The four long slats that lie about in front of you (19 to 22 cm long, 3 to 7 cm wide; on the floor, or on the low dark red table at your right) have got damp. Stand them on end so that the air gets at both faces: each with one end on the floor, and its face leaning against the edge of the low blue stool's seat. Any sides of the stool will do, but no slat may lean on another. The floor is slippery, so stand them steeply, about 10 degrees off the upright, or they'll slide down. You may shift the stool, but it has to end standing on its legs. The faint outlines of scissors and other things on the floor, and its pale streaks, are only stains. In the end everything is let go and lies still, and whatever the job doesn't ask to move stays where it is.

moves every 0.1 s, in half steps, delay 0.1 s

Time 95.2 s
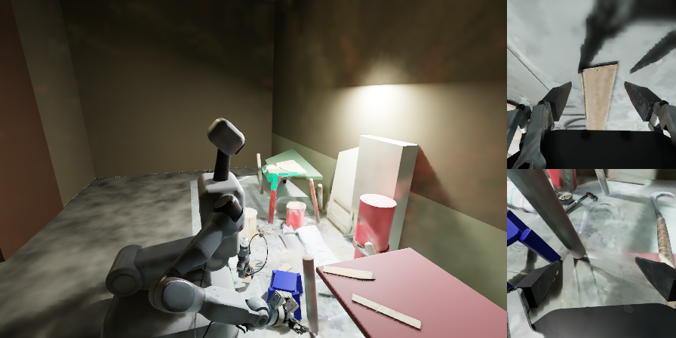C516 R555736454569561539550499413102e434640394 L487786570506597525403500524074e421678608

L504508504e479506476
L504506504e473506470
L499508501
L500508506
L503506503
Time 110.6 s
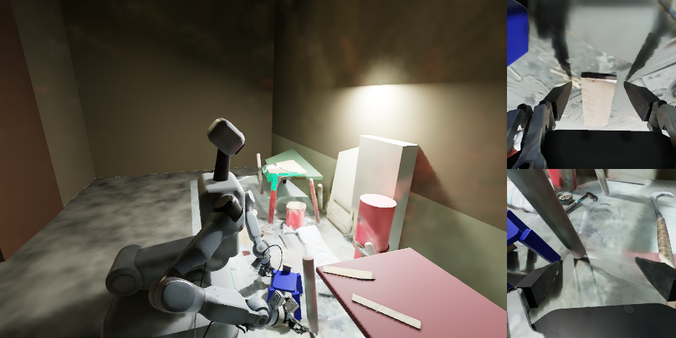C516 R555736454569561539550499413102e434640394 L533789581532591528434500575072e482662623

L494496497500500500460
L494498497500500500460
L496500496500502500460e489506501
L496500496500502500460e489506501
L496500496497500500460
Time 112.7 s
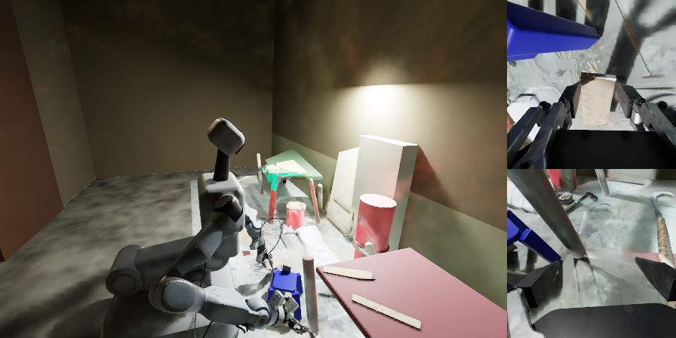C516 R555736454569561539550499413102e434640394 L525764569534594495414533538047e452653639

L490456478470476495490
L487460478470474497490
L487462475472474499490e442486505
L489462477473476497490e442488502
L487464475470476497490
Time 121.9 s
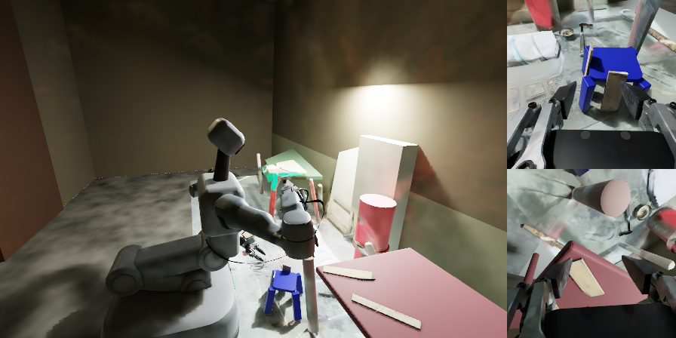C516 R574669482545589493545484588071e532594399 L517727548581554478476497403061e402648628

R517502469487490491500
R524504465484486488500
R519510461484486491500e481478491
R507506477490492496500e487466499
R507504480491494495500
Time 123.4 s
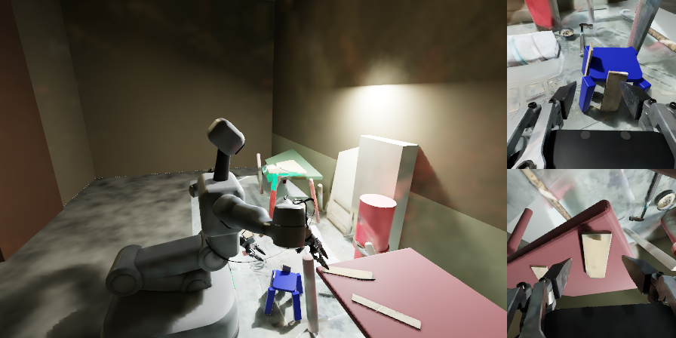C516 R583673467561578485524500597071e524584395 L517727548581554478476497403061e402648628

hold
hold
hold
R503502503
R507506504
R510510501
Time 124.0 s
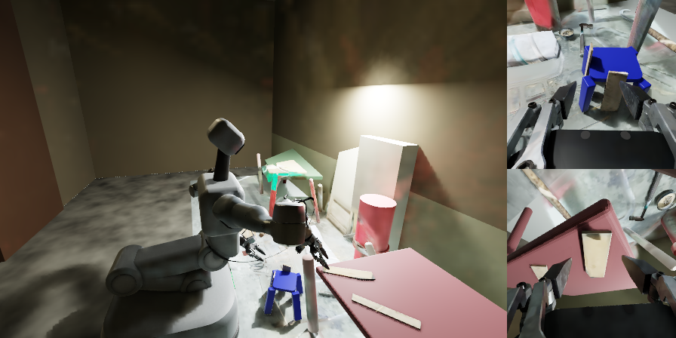C516 R583673468561578486523500597071e524582396 L517727548581554478476497403061e402648628

R507512498e506478514
R503516497e507472517
R503508494
R501510496
R501512499
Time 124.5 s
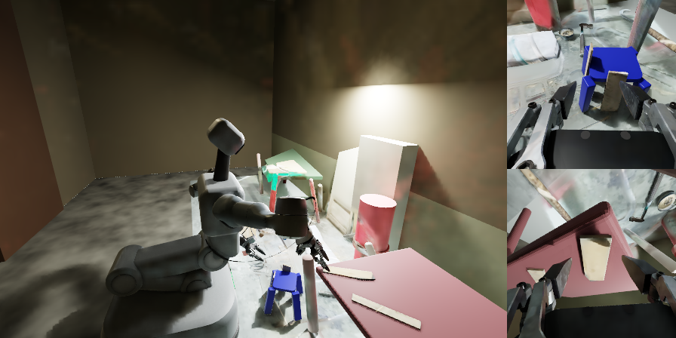C516 R584675468561578486523500597071e526579398 L517727548581554478476497403061e402648628

R501510499e505482512
R500512497e506478514
R504510496
R501510496
R501508499
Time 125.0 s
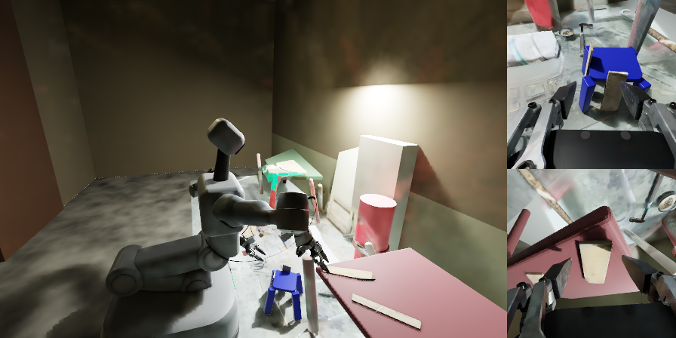C516 R584678468561578486523500597071e527576401 L517727548581554478476497403061e402648628

R501508499
R503510497
R500510497e506488511
R500510497e506486511
R503506497
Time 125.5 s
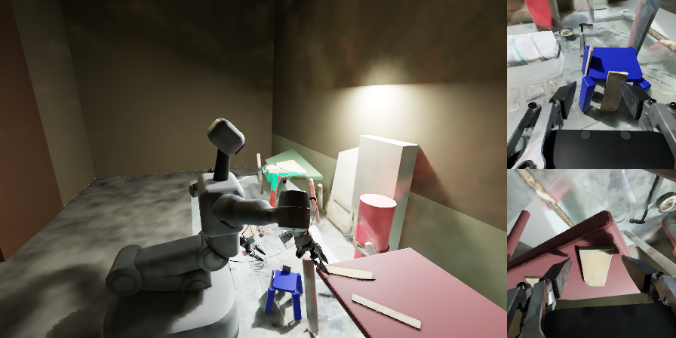C516 R584680468561578486523500597071e529576402 L517727548581554478476497403061e402648628

R503506497
R501508499
R501510499
R501510499
R500512497
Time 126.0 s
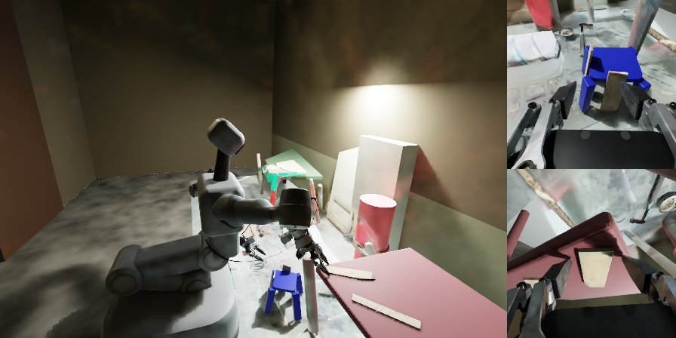C516 R585681468562577486523500597071e529575403 L517727548581554478476497403061e402648628

R500500500500500500500
R500500500
hold
hold
hold
R497500497500502500460
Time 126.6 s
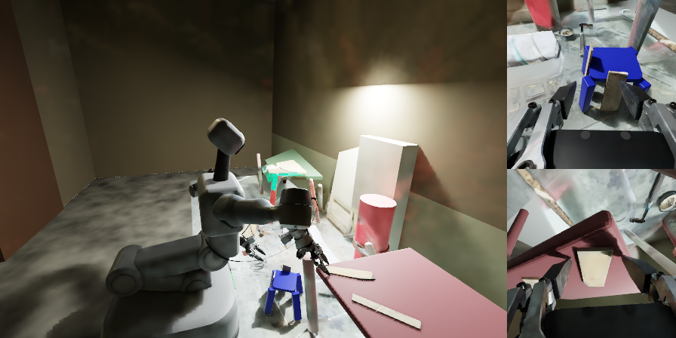C516 R585681468562577486523500597072e530575403 L517727548581554478476497403061e402648628

R496498496500502503460
R494500495500502503460
R496502496501502501460
R497502497500502500460
R497502497499500501460
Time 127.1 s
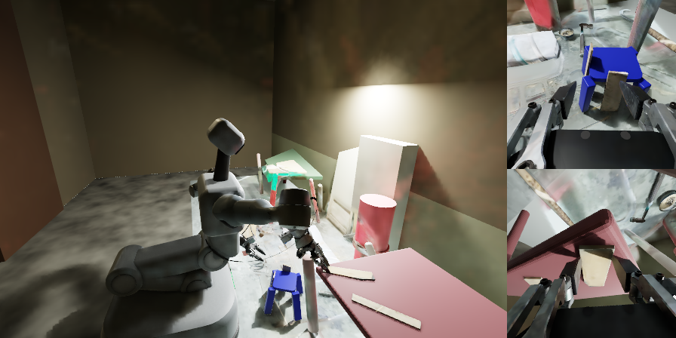C516 R585680468562577485524499597044e529575403 L517727548581554478476497403061e402648628

R496504499
hold
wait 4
R497486500
R496472499
R493448502503502500490
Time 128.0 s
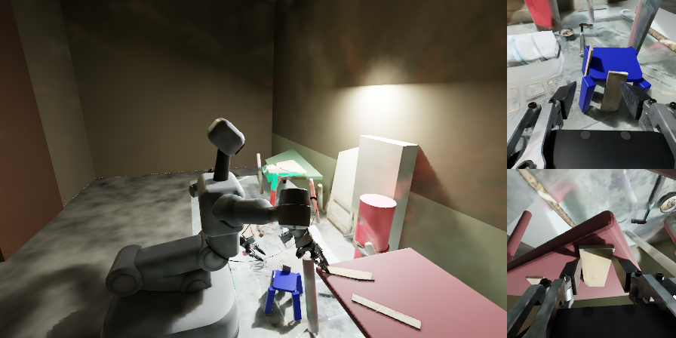C516 R584679467560578485524501597044e528574402 L517727548581554478476497403061e402648628

R490434505503506500490
R476414508503514505490e469458499
R461398511503520511490e466444508
R458394514505526512490
R457404512506530511490
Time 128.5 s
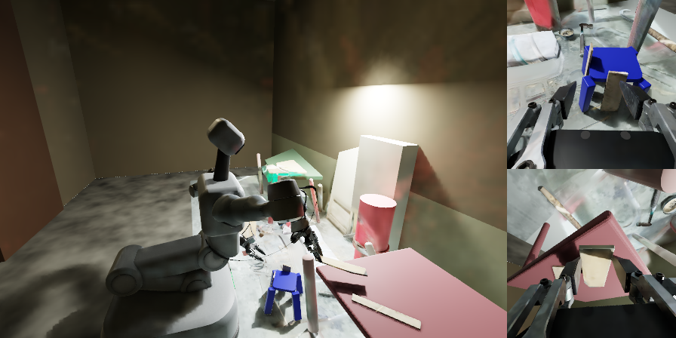C516 R573663467549585478537503593044e522567402 L517727548581554478476497403061e402648628

R460424515506532511490e479440530
R458440517508534512490e478438534
R464458513508534509490
R464472513509534508490
R461490516512534508490
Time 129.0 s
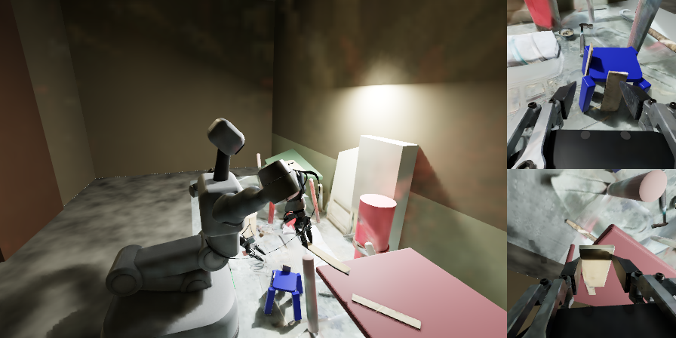C516 R559650470528592472563505578044e518555407 L517727548581554478476497403061e402648628

R466498518515536508490e485474514
R467514519515536508490e486480509
R477520514514536505490
R474536517519534506490
R476546518522532506490
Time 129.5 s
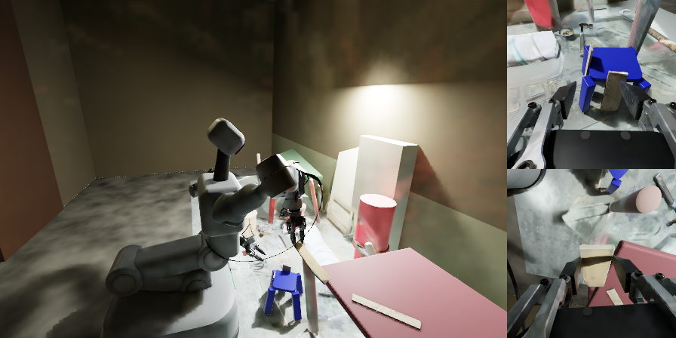C516 R549654475511597479584503554044e516552409 L517727548581554478476497403061e402648628

R482548508517532502490
R481556512520532502490e474470517
R484560512521528503490
R485562511521526503490
R485566516523524504490e514528478
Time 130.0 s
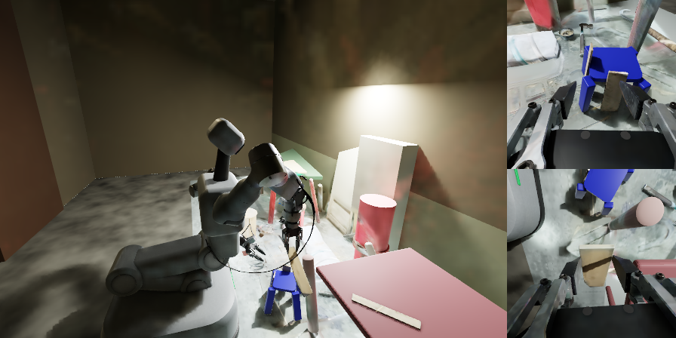C516 R544668480504600497596497529044e510546412 L517727548581554478476497403061e402648628

R485568516522522506490e518534476
R487568515522520506490
R487568518523520504490
R487568521523518504490e523538483
R488568519522516506490e525524499
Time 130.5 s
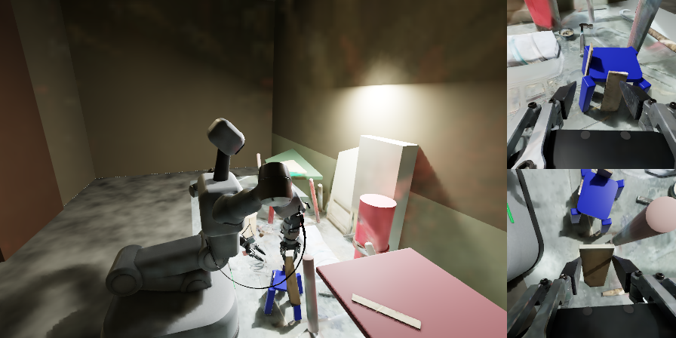C516 R542685485502598518599496510044e515558404 L517727548581554478476497403061e402648628

R494570513517516505490
R497570516520518505490
R498570520522516506490e532552488
R500572518520516505490e535554494
R502572513519516503490
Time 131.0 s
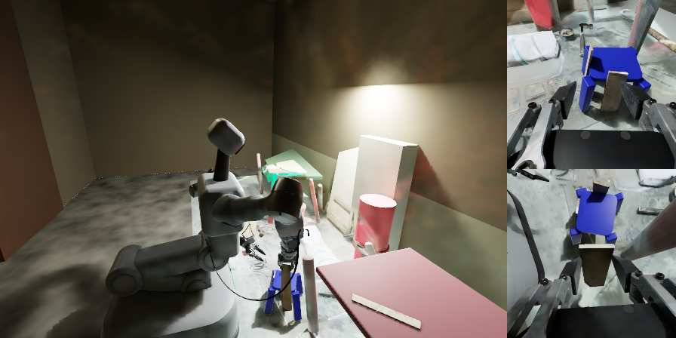C516 R540702491503593536600499495044e522569401 L517727548581554478476497403061e402648628

R501570517520514505490
R505570518517514505490
R508570521519514503490
R507572522519512503490e528578498
R507572519517512505490
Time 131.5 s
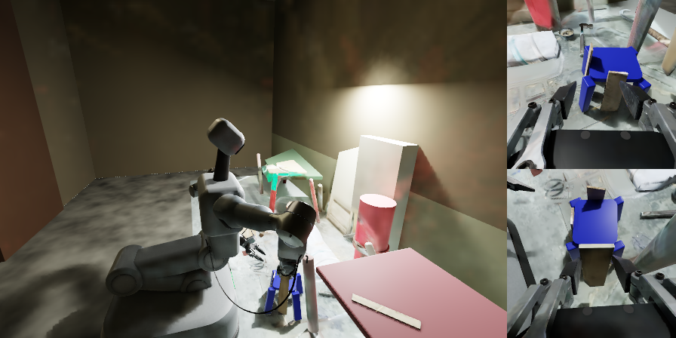C516 R540719497505585552599505484044e530586399 L517727548581554478476497403061e402648628

R510568522517510505490
R508564521514508502490
R508544512508506500490
R505534512507506501490
R510528519507504501490
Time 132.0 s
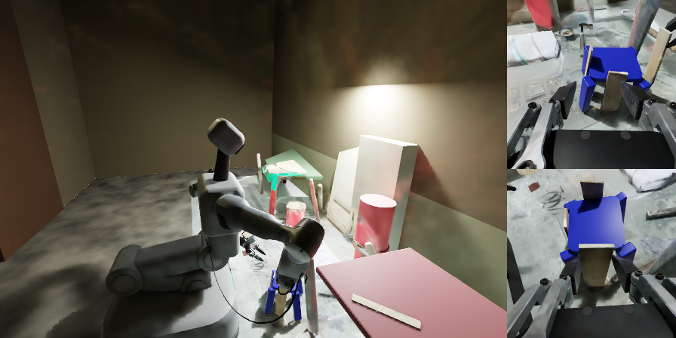C516 R540733502506578562597510477044e538600403 L517727548581554478476497403061e402648628

R509530516507504501490
R511524515506504500490e507532507
R508520509504502498490e503526503
R509514511504502498490
R509512508
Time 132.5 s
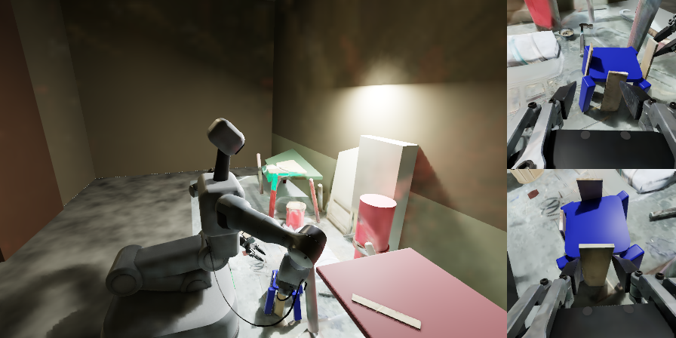C516 R541739506507575566596513475044e541607406 L517727548581554478476497403061e402648628

R508512509503502500490
R508510509
R509512508504502498490
R510506507
R507504501
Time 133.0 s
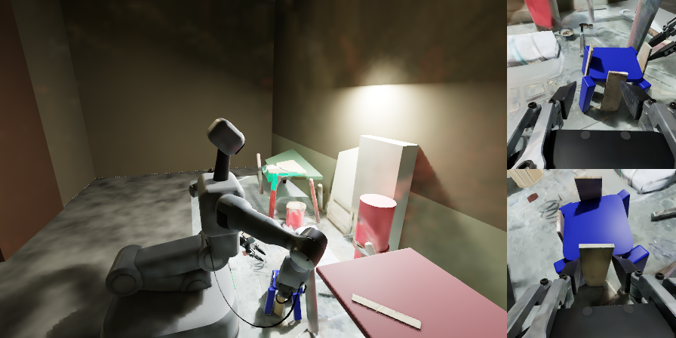C516 R541742508508573568595514474044e542610408 L517727548581554478476497403061e402648628

R509498502
R509498502
R509498502
R509498502
R506498503
R504498501
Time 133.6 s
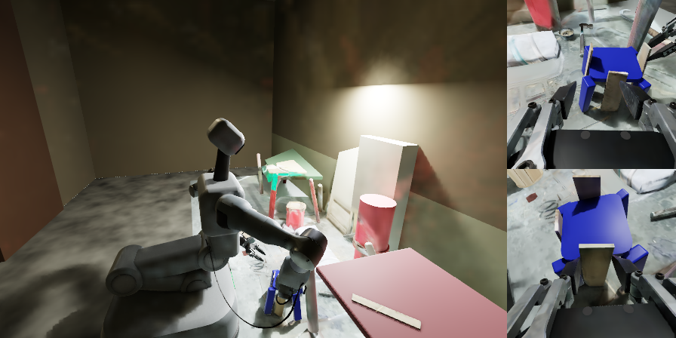C516 R541742508508573568595514473044e542611408 L517727548581554478476497403061e402648628

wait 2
R503504505
R503508508
R500508506
R497508500
R497506500
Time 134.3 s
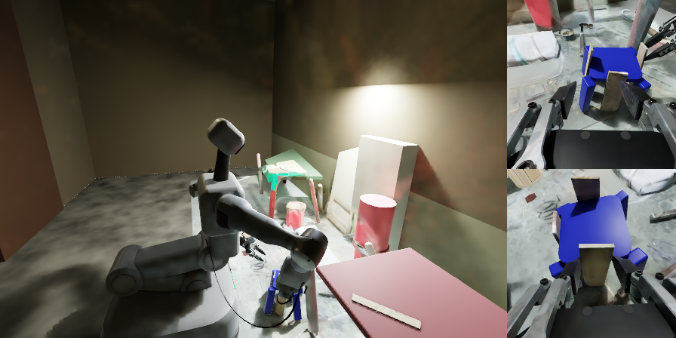C516 R542743509509573568596513474044e543612409 L517727548581554478476497403061e402648628

R497506500
R499506499
R497508497
R496508499
R497508500
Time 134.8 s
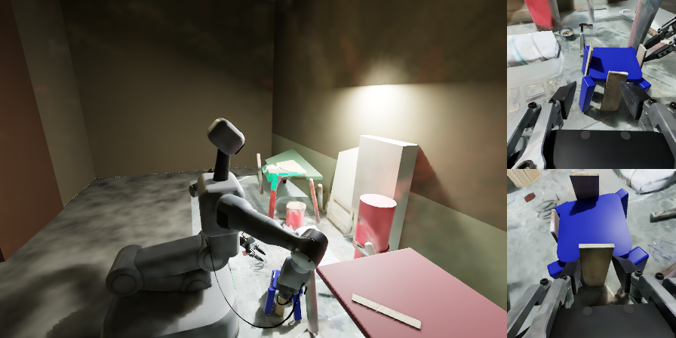C516 R542744509509573568596513474044e544613410 L517727548581554478476497403061e402648628

R497508497
R500500500
R500500500500500500490
R500498500
hold
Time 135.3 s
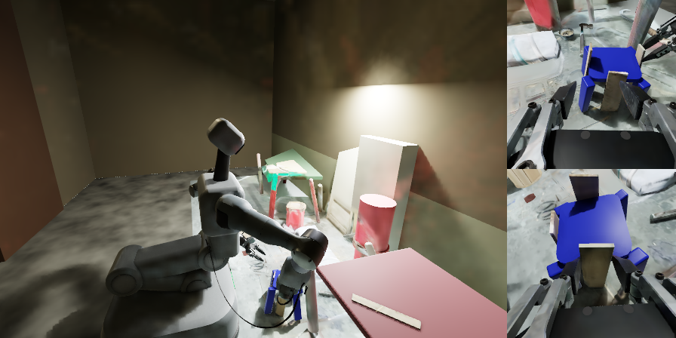C516 R543744510509572568596513474044e544613410 L517727548581554478476497403061e402648628

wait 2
R497498497500500500518
R496498496500500500518
R495488488499500501516
R497480479499500501505
R498464469494496500500
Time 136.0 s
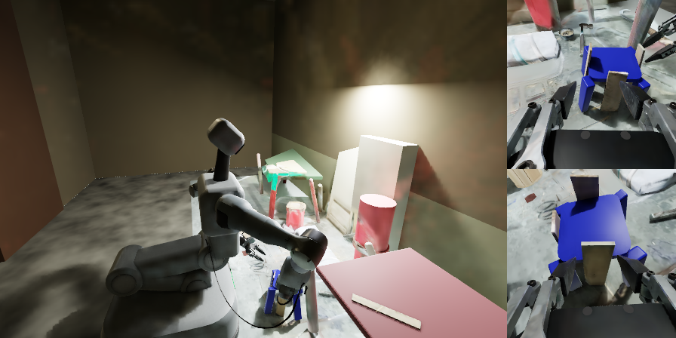C516 R543742508509573568596513474060e542610408 L517727548581554478476497403061e402648628

R496454459490494499500
R497430449486490498500
R495416439480486498500
R504402439476484497500e383444417
R506398439474482496500e369472418
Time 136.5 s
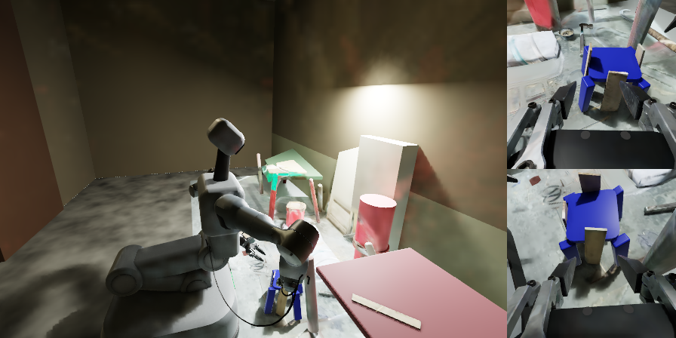C516 R541728494502582557598510482060e528597396 L517727548581554478476497403061e402648628

R515394444474480496500
R519396442473478494500
R528402442473476492500e460442494
R528408445474476493500
R531418439470474492500
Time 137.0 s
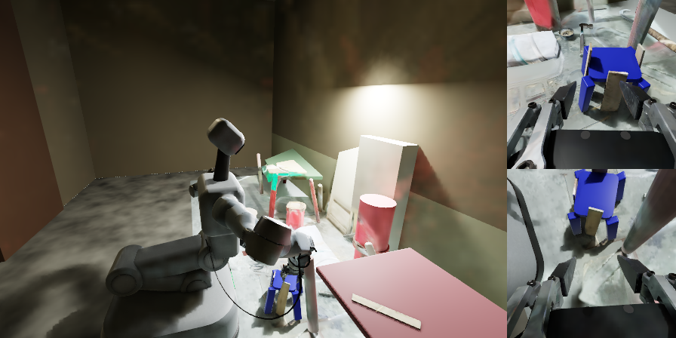C516 R544704477495594534600505500060e508586386 L517727548581554478476497403061e402648628

R532424437470474492500e506376553
R532430440471472490500e502380561
R538434437471474490500
R541440440472474489500
R548442443474474487500
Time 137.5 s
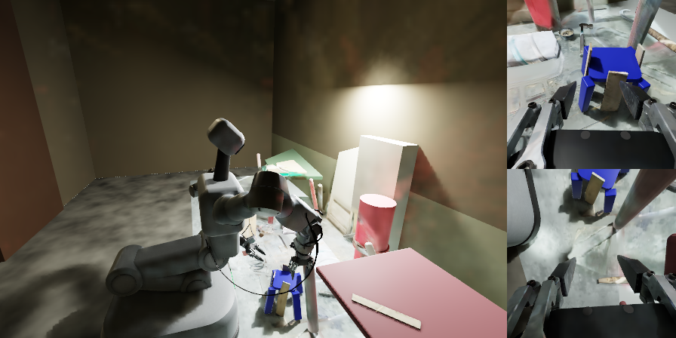C516 R551687462497600508597501523060e508560398 L517727548581554478476497403061e402648628

R548450449475474489500
R547456453478476488500
R546462455479478487500
R547464453478478486500
R550468453478478486500
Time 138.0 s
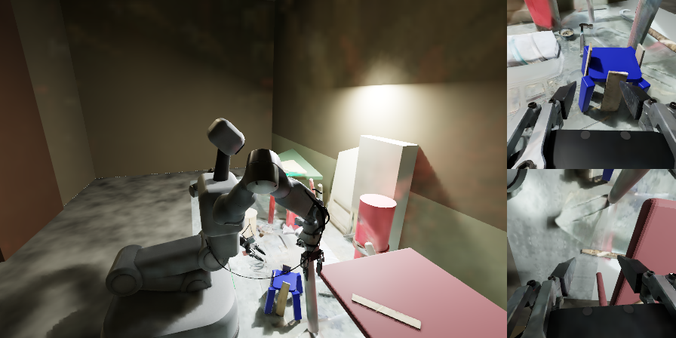C516 R562675449509599488589498545060e505547407 L517727548581554478476497403061e402648628

R551470455476476484500e493490507
R554476454478476483500e494498500
R552480463481478483500
R552486460481478483500
R554490460478478483500
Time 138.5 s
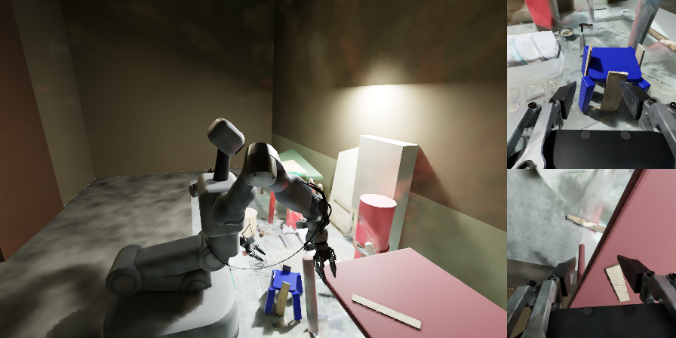C516 R577669438528592472577496564060e505544410 L517727548581554478476497403061e402648628

R554500460478478483500e519506503
R555508463479478481500e524514497
R524512482490488491500
R519516485490492493500
R533516481487488488500
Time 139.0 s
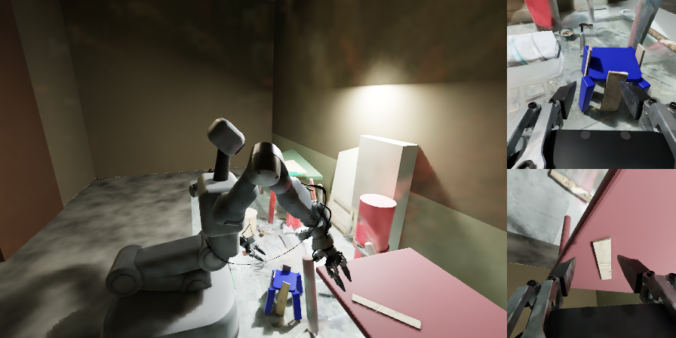C516 R590668430547581465564496577060e508544412 L517727548581554478476497403061e402648628

R530520478485488490500e531522495
R513514485491494495500e517526483
R507520498496496496500
R513518501494494495500
R508522500494494497500e522524490
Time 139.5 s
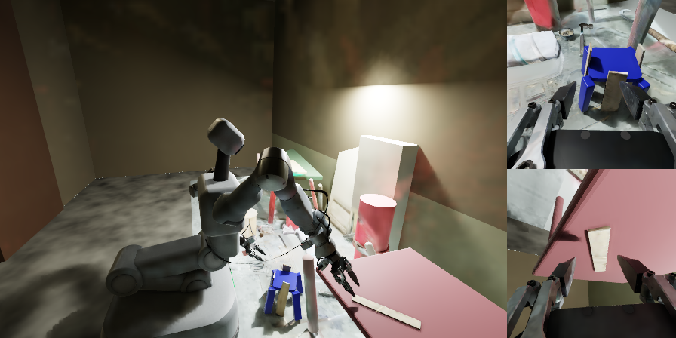C516 R597670427557573462558498581060e514548412 L517727548581554478476497403061e402648628

R508516500494496497500e516528482
R506516500497498497500
R508514500497496497500
R510514498497496497500
R510514495496496496500e510530480
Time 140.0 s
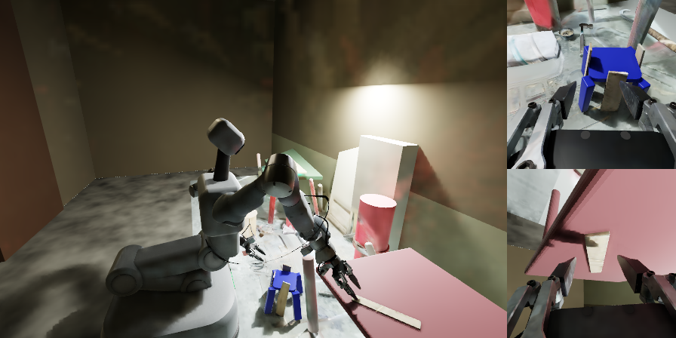C516 R599674427560570461554499584060e518552410 L517727548581554478476497403061e402648628

R504508496e503534470
R497508500
hold
hold
hold
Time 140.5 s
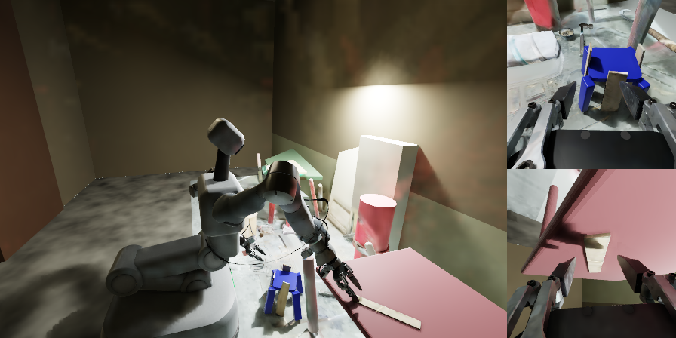C516 R600675427562568461553500585060e519557407 L517727548581554478476497403061e402648628

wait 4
R500506500
R500512500
R500512500e503530479
R503512500e501536472
R501514501
R500512500500502500500
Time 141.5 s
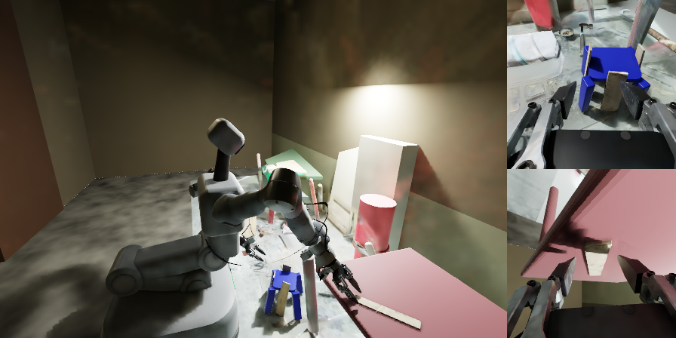C516 R600678427562568461553500585060e520561403 L517727548581554478476497403061e402648628

R501508499e502530480
R501506499e496536472
R501508501
R503506500
R501506499e496524483
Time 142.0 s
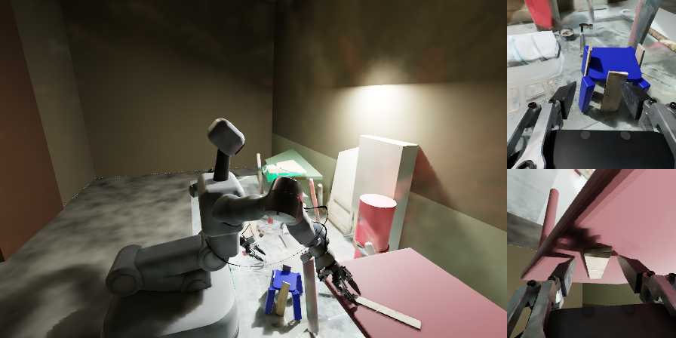C516 R600680427562568461554500584060e520567400 L517727548581554478476497403061e402648628

R500500500
R500500500
hold
hold
R501500499500500500460
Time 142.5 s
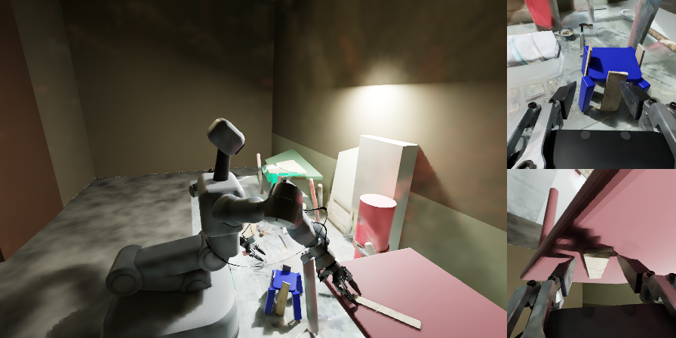C516 R600680427562568461554500584060e519569398 L517727548581554478476497403061e402648628

R501500499500500500460
R501500499500500500460
R500502497500500500468e495514490
R500502497500500500468e495514490
R500502500500500500468
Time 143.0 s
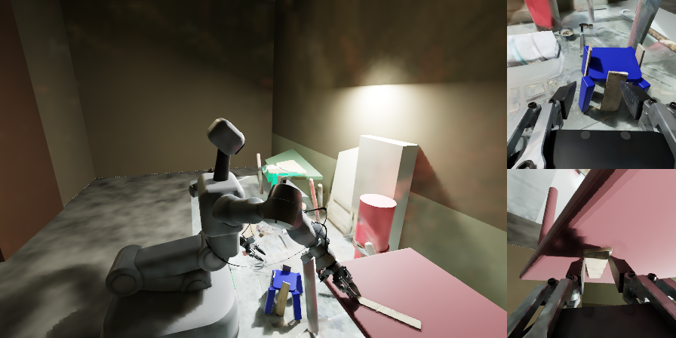C516 R601680427562568461553500584033e519570397 L517727548581554478476497403061e402648628

hold
hold
R495488509
R491474516
R493456534501492499490
R496446547503486497490e472502483
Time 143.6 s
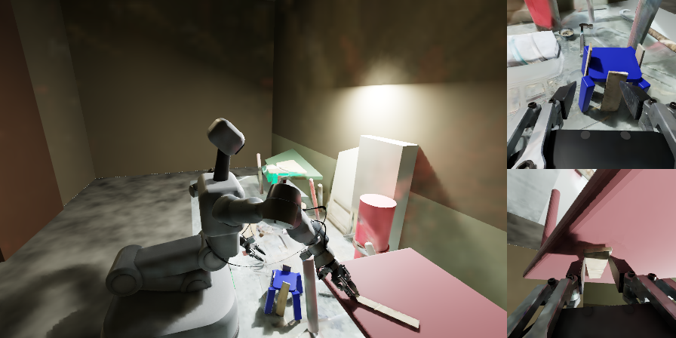C516 R599677428561569461554500584033e518570397 L517727548581554478476497403061e402648628

R495448557501484496490e478504486
R497454567501482496490
R498460574503480497490
R500464575501478499490
R501466574500478497490
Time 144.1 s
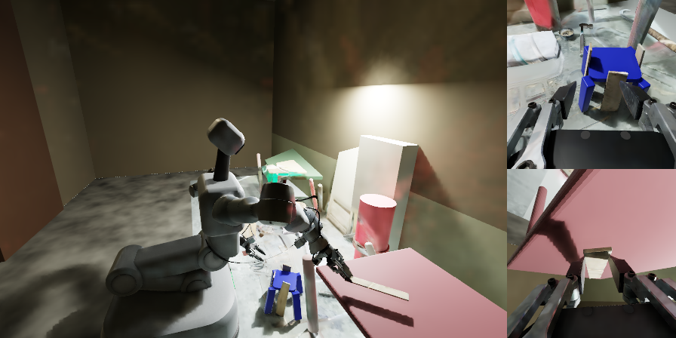C516 R597668442566569471541499591033e515568396 L517727548581554478476497403061e402648628

R501474576500476497490
R499482579499476499490
R497486575499476499490
R500490578499476499490e524496518
R500496578499476501490e528498522
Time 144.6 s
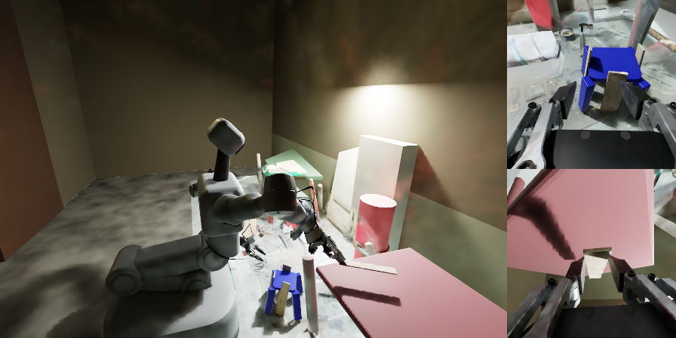C516 R597663460571568484523499597033e519563402 L517727548581554478476497403061e402648628

R500498578499476501490
R500500575496478502490
R500504575495478503490
R503506575496478502490
R503512572496480504490e537502536
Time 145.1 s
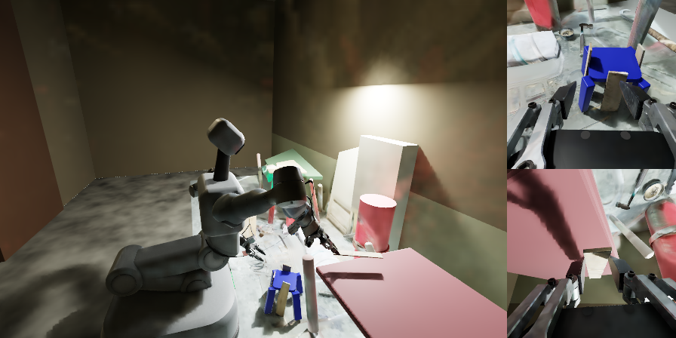C516 R596665479571570496504502600033e527561410 L517727548581554478476497403061e402648628

R500518572495480509490e542504540
R500516572496482507490
R501520571495484509490
R497528570493486510490
R500526567493486510490
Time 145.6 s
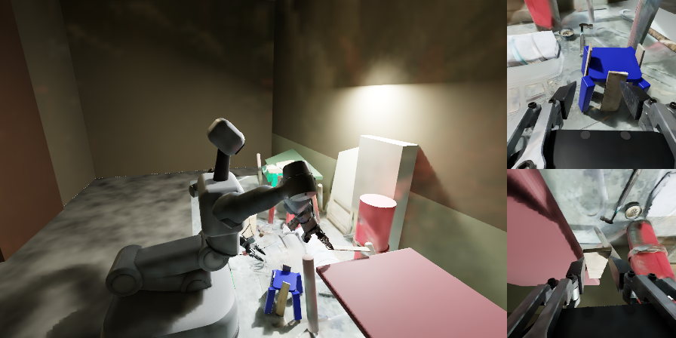C516 R595671496564577503488507599033e536560422 L517727548581554478476497403061e402648628

R497532564495488514490e540518549
R496536561495494517490e542524549
R496540561495496520490
R493542558497496521490
R495546554497500524490
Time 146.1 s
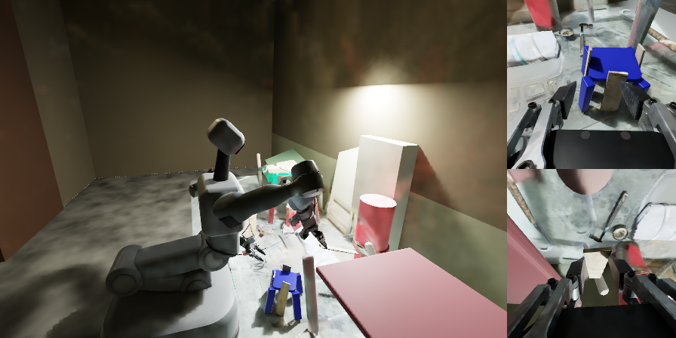C516 R592681511550587502480509598033e546564436 L517727548581554478476497403061e402648628

R493546547496502523490
R495546544498504523490
R491552540500506527490e533550538
R491556535500510530490e532558534
R488558532499512531490
